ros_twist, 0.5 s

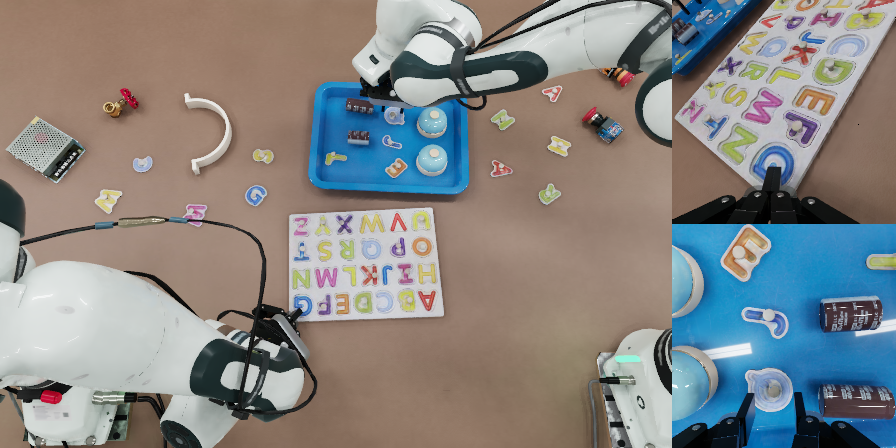R 546 -65 40, 1 -1 -100, 13 99 0, 36. L 90 133 22, 62 -36 -70, -74 -57 -36, 0. Camera -110 23 1043, 35 3 -93, 1 -100 -3

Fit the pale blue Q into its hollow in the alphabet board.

right_twist: {linear: {x: 0.000, y: -0.001, z: -0.011}, angular: {x: 0.00, y: 0.00, z: 0.00}}
right_gripper: {position: 0.036}
left_twist: {linear: {x: 0.000, y: 0.000, z: 0.000}, angular: {x: 0.00, y: 0.00, z: 0.00}}
left_gripper: {position: 0.000}
